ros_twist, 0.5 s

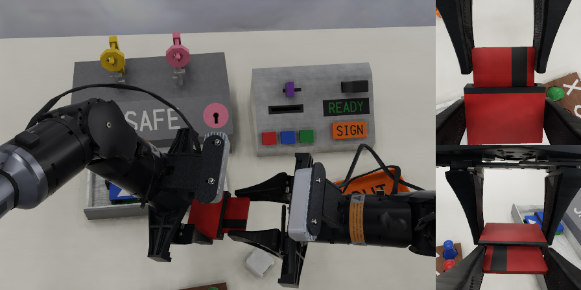R 247 -4 165, 25 89 -39, 97 -22 12, 47. L 257 42 154, 0 -52 -85, -97 21 -13, 62. Camera -16 37 729, 55 -2 -84, -4 -100 0

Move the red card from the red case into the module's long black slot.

right_twist: {linear: {x: -0.025, y: -0.081, z: 0.035}, angular: {x: 0.00, y: 0.00, z: 0.00}}
right_gripper: {position: 0.002}
left_twist: {linear: {x: -0.001, y: -0.002, z: 0.001}, angular: {x: 0.00, y: -0.01, z: -0.02}}
left_gripper: {position: 0.022}
